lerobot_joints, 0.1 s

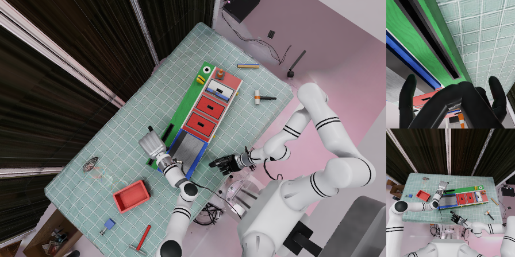R joints 44 -90 24 -123 19 48 50, 293 -10 105, 81 58 2, 4 -2 -100, 39, tips -24 88 126, -43 119 151, -31 77 82, -45 76 74, -65 69 67. L joints -81 -89 -15 -80 -2 51 52, 538 45 143, 3 -52 -85, 98 -16 13, 100, tips 28 70 139, 41 159 145, 39 79 96, 49 70 65, 58 73 48. Camera 351 26 1123, 10 -11 -99, -77 -63 -1
{"right_j1.pos": 44.2, "right_j2.pos": -89.7, "right_j3.pos": 24.2, "right_j4.pos": -123.4, "right_j5.pos": 18.9, "right_j6.pos": 47.6, "right_j7.pos": 49.6, "right_grip.pos": 38, "right_thumb_x.pos": -24.2, "right_thumb_y.pos": 88.4, "right_thumb_z.pos": 126.1, "right_index_x.pos": -43.4, "right_index_y.pos": 118.5, "right_index_z.pos": 151.3, "right_middle_x.pos": -30.6, "right_middle_y.pos": 76.6, "right_middle_z.pos": 82.2, "right_ring_x.pos": -44.6, "right_ring_y.pos": 76.2, "right_ring_z.pos": 73.8, "right_little_x.pos": -64.5, "right_little_y.pos": 69.5, "right_little_z.pos": 67.2, "left_j1.pos": -81.3, "left_j2.pos": -89.0, "left_j3.pos": -15.4, "left_j4.pos": -80.2, "left_j5.pos": -1.9, "left_j6.pos": 51.0, "left_j7.pos": 51.8, "left_grip.pos": 100, "left_thumb_x.pos": 27.9, "left_thumb_y.pos": 69.9, "left_thumb_z.pos": 139.3, "left_index_x.pos": 40.7, "left_index_y.pos": 159.4, "left_index_z.pos": 145.2, "left_middle_x.pos": 39.4, "left_middle_y.pos": 79.5, "left_middle_z.pos": 95.5, "left_ring_x.pos": 49.1, "left_ring_y.pos": 69.5, "left_ring_z.pos": 64.8, "left_little_x.pos": 58.3, "left_little_y.pos": 73.3, "left_little_z.pos": 48.3}

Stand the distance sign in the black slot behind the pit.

{"right_j1.pos": 45.3, "right_j2.pos": -90.3, "right_j3.pos": 25.0, "right_j4.pos": -122.1, "right_j5.pos": 21.5, "right_j6.pos": 46.6, "right_j7.pos": 50.3, "right_grip.pos": 37, "right_thumb_x.pos": -24.2, "right_thumb_y.pos": 88.4, "right_thumb_z.pos": 126.2, "right_index_x.pos": -43.4, "right_index_y.pos": 118.5, "right_index_z.pos": 151.3, "right_middle_x.pos": -30.6, "right_middle_y.pos": 76.6, "right_middle_z.pos": 82.2, "right_ring_x.pos": -44.6, "right_ring_y.pos": 76.2, "right_ring_z.pos": 73.8, "right_little_x.pos": -64.5, "right_little_y.pos": 69.5, "right_little_z.pos": 67.1, "left_j1.pos": -81.3, "left_j2.pos": -89.0, "left_j3.pos": -15.4, "left_j4.pos": -80.2, "left_j5.pos": -1.9, "left_j6.pos": 51.0, "left_j7.pos": 51.8, "left_grip.pos": 100, "left_thumb_x.pos": 27.9, "left_thumb_y.pos": 69.9, "left_thumb_z.pos": 139.3, "left_index_x.pos": 40.7, "left_index_y.pos": 159.4, "left_index_z.pos": 145.2, "left_middle_x.pos": 39.4, "left_middle_y.pos": 79.5, "left_middle_z.pos": 95.5, "left_ring_x.pos": 49.1, "left_ring_y.pos": 69.5, "left_ring_z.pos": 64.8, "left_little_x.pos": 58.3, "left_little_y.pos": 73.3, "left_little_z.pos": 48.3}
